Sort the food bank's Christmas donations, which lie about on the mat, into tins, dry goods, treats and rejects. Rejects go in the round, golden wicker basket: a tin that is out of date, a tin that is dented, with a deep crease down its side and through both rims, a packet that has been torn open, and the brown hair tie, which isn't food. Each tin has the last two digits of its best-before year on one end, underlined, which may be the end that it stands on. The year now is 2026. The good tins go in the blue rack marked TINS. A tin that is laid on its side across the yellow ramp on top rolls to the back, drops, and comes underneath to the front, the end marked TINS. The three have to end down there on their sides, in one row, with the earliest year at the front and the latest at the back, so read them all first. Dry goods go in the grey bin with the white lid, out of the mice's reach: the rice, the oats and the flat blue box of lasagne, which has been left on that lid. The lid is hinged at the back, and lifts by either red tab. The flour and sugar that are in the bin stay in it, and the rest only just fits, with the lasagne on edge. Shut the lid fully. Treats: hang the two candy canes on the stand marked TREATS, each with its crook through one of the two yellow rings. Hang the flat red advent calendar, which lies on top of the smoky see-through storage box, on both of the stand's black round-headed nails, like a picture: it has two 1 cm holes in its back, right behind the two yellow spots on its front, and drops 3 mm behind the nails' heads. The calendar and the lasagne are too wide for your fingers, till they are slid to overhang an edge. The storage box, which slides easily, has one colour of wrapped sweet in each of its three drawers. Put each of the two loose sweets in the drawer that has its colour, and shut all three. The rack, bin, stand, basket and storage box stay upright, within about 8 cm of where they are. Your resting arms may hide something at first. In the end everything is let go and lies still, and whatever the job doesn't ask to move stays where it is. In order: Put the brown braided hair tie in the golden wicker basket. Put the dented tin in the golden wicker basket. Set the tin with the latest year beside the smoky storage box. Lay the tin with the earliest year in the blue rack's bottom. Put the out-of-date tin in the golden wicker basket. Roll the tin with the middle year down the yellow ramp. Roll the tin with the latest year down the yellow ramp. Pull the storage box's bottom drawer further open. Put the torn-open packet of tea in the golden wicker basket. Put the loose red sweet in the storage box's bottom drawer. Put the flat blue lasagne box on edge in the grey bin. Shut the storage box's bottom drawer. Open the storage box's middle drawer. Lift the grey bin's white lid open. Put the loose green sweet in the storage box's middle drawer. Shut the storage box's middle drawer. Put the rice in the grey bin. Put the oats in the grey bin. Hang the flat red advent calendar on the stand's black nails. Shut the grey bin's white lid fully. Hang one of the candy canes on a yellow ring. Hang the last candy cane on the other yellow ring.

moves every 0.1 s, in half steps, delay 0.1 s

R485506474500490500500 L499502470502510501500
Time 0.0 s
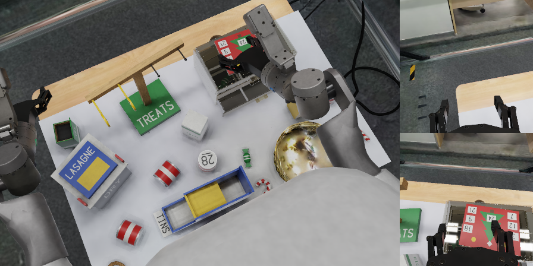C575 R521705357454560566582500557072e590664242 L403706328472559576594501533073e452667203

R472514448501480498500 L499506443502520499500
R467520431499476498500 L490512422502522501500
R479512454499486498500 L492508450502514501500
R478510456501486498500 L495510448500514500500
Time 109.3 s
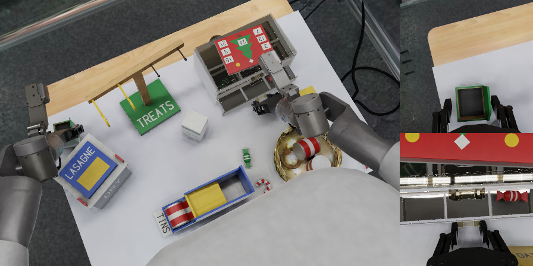C575 R543750342477587544589500546035e610655263 L415738315487587547597500526064e424650211

L501514504
L501516502
L501514504
L501516502
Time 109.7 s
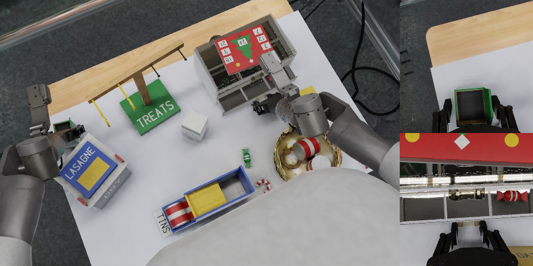C575 R543750342477587544589500546035e610655263 L415741316487587547597500526064e425651213

L501510502
L500506500
hold
hold
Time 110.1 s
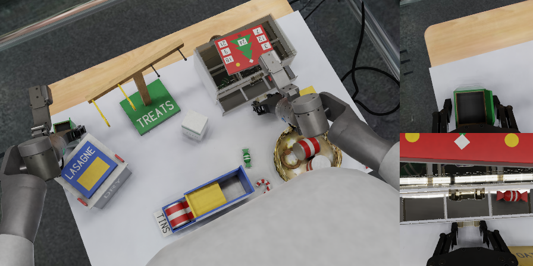C575 R543750342477587544589500546035e610655263 L415743316487587547597500526064e425651214

hold
hold
R505500491 L502500501500500500460
R507500483 L500500500500500500460
R508500481 L500500500500500500460
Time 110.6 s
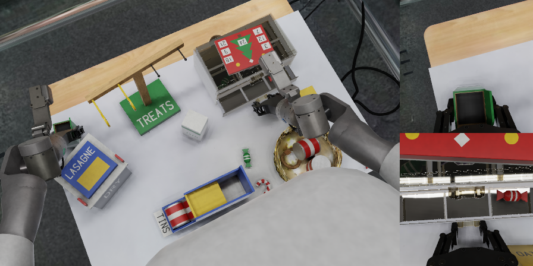C575 R544750341477587544589500546035e610655262 L415743316487587547597500526050e425651214

R505500489 L500500500500500500460
R505500491 L500500500500500500460
R506500487 L500500500500500500460
R507500485
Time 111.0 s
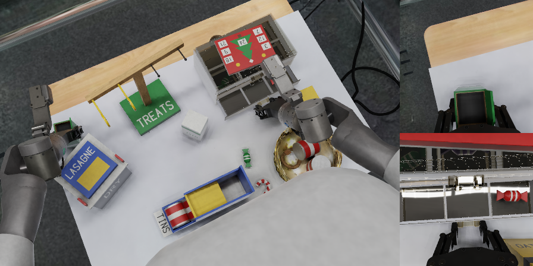C575 R545750339477587544589500546035e612654261 L415743316487587547597500526047e425651214

R507500485
R505500491
R501500496
hold
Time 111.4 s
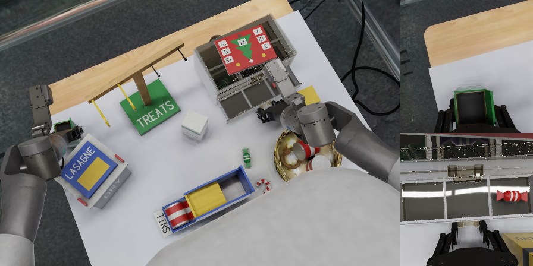C575 R546750337477587544589500546035e613653259 L415743316487587547597500526047e425651213

hold
R501500498500500500514 L501470498
R501500498500500500510 L501440496
R501500498500500500509 L498422499
L501444498
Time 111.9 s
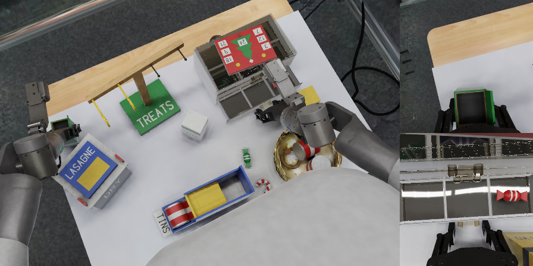C575 R546750337477587544589500546044e613653259 L416735316487588546597500526047e423650211

L501444498
L502436494
L498422499
L498444499
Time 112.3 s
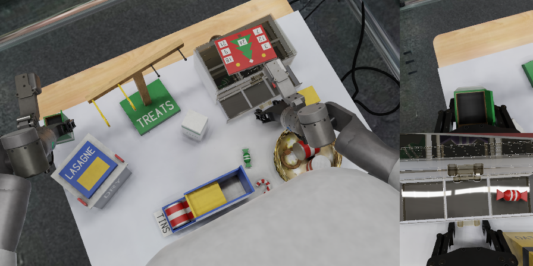C575 R546750336477587544589500546044e614653259 L416723315487588546597500526047e420648208

R499460498 L515436479502508499490
R497422495 L529418459502514499490
R497412497500496500500 L537438448506518502490
R497424497 L544472446508520502490
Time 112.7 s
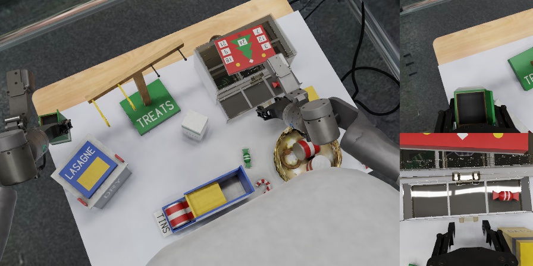C575 R546741336477587544589500546044e617651258 L420710310491587549598499520047e417644201

R500430500500496500500 L550494438504522499490
R498450499 L537498455502516501490
R520462489502496501500 L538498457502516501490
R539466476 L550496453504518499490e481462459
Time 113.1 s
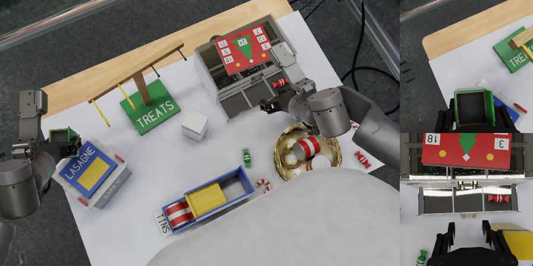C575 R546728335476587544587500548044e622647257 L428707301497585553600499507047e413639190

R551464470500496500500 L555496442504522499490e481454452
R536476478 L539498455502516501490
R544490474499496498500 L547500464502516501490
R554496466 L560496468504520499490
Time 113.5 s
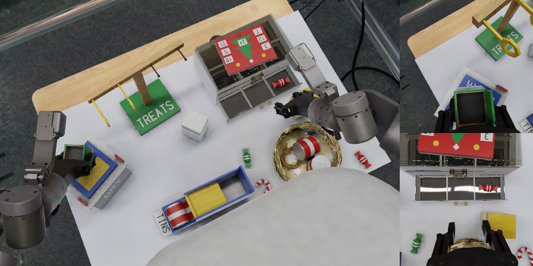C575 R554723331474586543586500550044e630638254 L436706292503583555600499495047e411632183

R567498460498496499500e540442466 L572498461502524499490
R547500468e525460472 L549498471502516501490
R551502472 L556500482501514498490
R556500469 L566498489502518499490
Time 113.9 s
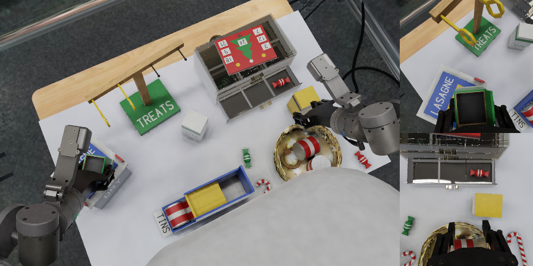C575 R564722325473586543585501552044e636628249 L447706287510582556598500482047e410630180

R569504460499496498500 L583498490503522497490
R550504467 L559498493501516498490
R551504470 L558496501501514498490
R556500467 L566496510502516499490
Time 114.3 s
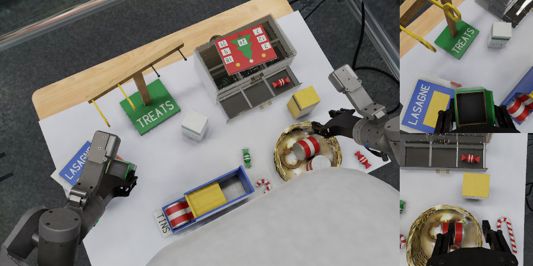C575 R574722319473586542584501553044e641618245 L460706285518581555596499471047e411633182

R569504460499498498500 L581496510503518497490
R552506468 L556496507502512499490
R554506468 L556496507502514499490
R560502468500498500500e498476451 L566498510502516499490
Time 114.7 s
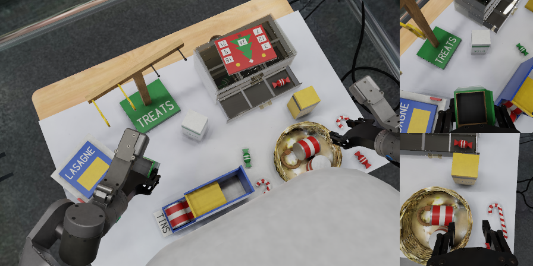C575 R584722313472586542584500555044e642610240 L472706287524580555592499461047e414639186

R573504460e493476439 L579498509501518498490
R557504471 L554498508501512498490
R552510472499500498500 L554496508502512499490
R557516469 L562500510502516501490
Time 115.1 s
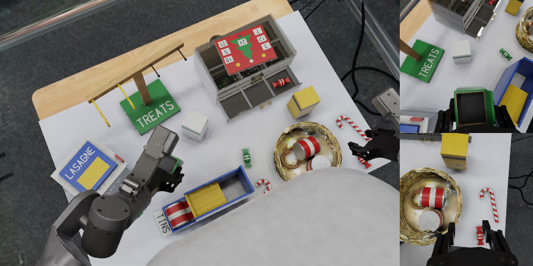C575 R594722307471586542583500556044e642606232 L485705289530579553588499452047e417644193

R570522461499498498500e484504449 L577498509502518499490
R552516472e481516446 L552498508502512499490
R538532486500500500500 L555500506501514498490
R525550493500496500500 L562500510500516500490
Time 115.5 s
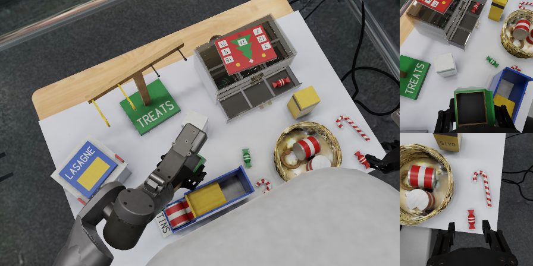C575 R605725301471587541581500558044e640606225 L497705290536578550582499443047e421648199

R527566485498494499500e491548503 L576498513502518499490
R517546491e489540495 L554498508502512499490
R509522497 L553500506500512500490
R502506501 L562502509502516501490e517504553
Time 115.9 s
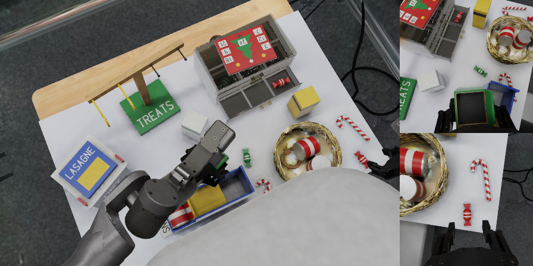C575 R609735299470587539579500561044e638612226 L509705292542578547576499435047e425652208

L576498511502518499490e521502563
L550500509502512501490
L550502507502512501490
Re493508488 L561508506502516501490
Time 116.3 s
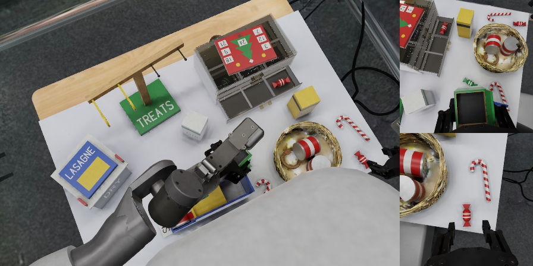C575 R609735300470587540579500561044e638613225 L522705294547577543569499427047e429653217

Re492510485 L576508504501518498490
L553506506501512498490
L551508503500512500490
L560516502502514501490
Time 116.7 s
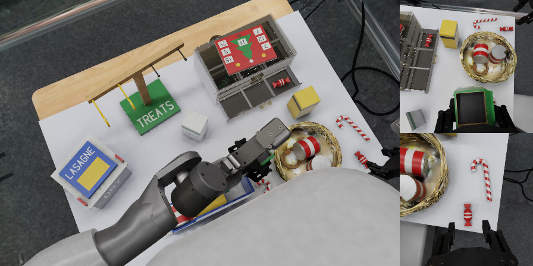C575 R609735299469587539579501561044e637614224 L534707294551577539561499421047e435654225

L573516499502516501490
L550514501500512500490e525492541
L550516501500512500490e526490539
Re493508489 L554526502501514502490
